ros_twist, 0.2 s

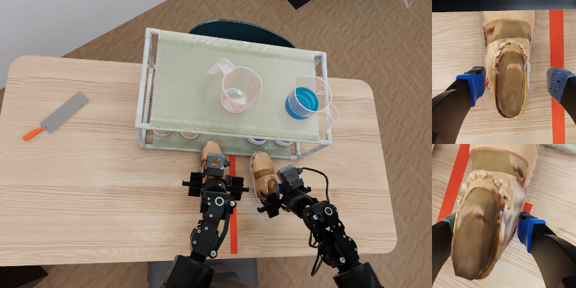R 247 -87 62, 39 31 -87, 34 -92 -18, 51. L 285 67 61, 45 -8 -89, -11 -99 3, 64. Camera 155 199 864, 27 -17 -95, -2 -99 17

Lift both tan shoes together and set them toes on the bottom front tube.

right_twist: {linear: {x: 0.031, y: 0.039, z: 0.006}, angular: {x: -0.05, y: 0.02, z: 0.06}}
right_gripper: {position: 0.009}
left_twist: {linear: {x: 0.006, y: -0.004, z: 0.146}, angular: {x: 0.00, y: 0.01, z: 0.01}}
left_gripper: {position: 0.064}
